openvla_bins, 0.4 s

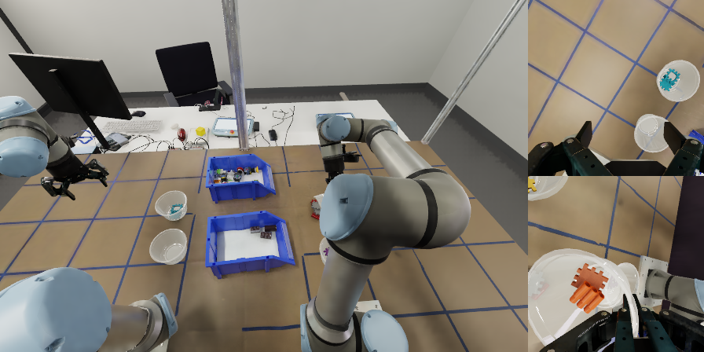R 293 90 830, 21 97 12, 23 7 -97, 7. L -565 52 705, -2 64 76, 82 -43 38, 90. Camera 901, 0 -68 -74

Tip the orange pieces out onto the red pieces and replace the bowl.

126 135 143 101 133 121 19 128 128 128 128 128 128 255
